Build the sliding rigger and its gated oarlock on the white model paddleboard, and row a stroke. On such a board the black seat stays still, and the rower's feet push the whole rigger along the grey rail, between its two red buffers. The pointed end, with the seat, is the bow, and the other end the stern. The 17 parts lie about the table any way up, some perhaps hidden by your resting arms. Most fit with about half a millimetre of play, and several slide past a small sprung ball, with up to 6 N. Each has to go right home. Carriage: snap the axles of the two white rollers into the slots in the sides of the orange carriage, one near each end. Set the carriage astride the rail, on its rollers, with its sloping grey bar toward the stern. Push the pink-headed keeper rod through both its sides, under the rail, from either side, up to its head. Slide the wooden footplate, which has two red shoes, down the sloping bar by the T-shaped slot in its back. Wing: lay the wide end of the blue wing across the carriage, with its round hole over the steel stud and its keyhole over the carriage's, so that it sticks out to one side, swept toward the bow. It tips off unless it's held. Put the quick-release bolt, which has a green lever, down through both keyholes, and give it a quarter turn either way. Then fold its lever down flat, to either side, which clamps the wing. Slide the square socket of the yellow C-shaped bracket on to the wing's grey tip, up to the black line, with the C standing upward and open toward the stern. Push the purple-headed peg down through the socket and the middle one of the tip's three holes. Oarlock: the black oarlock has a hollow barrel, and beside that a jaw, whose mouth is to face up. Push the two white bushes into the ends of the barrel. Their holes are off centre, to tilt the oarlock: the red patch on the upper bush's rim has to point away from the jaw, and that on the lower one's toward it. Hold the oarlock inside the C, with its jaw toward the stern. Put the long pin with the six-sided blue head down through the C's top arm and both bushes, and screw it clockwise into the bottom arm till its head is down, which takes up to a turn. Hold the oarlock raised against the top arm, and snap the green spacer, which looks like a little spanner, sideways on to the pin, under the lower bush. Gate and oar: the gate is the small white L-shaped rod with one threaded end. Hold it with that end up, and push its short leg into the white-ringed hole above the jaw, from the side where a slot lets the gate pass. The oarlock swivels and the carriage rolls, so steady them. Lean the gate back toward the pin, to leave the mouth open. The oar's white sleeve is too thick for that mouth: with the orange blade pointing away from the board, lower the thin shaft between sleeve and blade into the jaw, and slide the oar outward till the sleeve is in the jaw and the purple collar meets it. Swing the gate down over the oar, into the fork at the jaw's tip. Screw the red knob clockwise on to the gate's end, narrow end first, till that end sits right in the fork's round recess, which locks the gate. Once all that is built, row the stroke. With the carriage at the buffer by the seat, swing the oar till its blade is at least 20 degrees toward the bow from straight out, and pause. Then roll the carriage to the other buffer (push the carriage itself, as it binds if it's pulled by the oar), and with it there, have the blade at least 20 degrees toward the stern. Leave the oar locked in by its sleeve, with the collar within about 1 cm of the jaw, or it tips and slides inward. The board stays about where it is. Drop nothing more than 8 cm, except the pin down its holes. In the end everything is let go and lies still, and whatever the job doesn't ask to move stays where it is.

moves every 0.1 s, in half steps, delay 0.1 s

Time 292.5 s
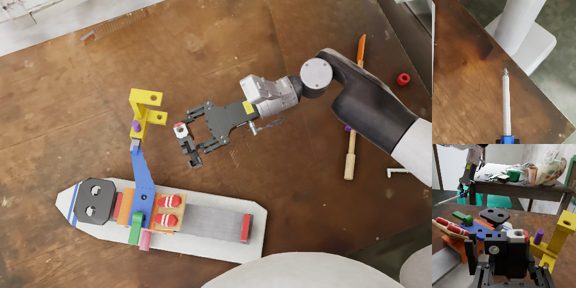C574 R487707314408513462461491592046e604680286 L419724232541591494472507404019e403631165

R470500510491502512490 L514458531510506508490
R479502509493502506490 L514460531510506508490
R476500516493502508490e473500513 L518448535509510510490
R472500517493502508490e466502515 L522436543513512511490
R483500510 L514458531510508506490
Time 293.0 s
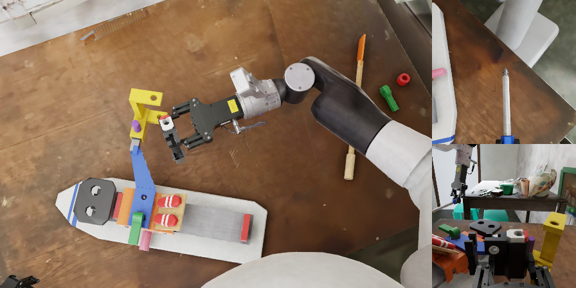C574 R480708317407501464464496593046e595684287 L424712240533595498464511407019e403630165

R490496509 L514460531509508506490
R495498513 L519448538509510510490
R492496514 L524436544512512513490
R494496510 L512456530510508508490
R498496506 L512458535512508509490
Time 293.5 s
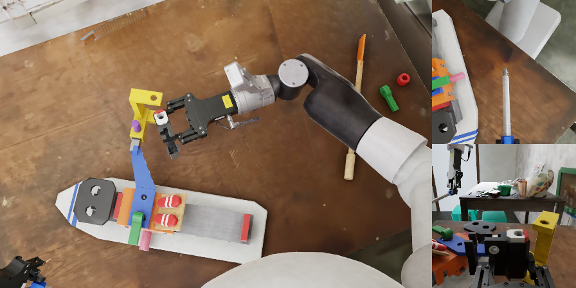C574 R477709320407500464464497593046e591684289 L428700248526597502456514411019e402626169

R499496502e504488512 L522452541515510512490
R499496502e504486512 L528442548516514513490
L516464530510510508490
R500496504 L517464533512510509490
R500498504 L525454544516512513490
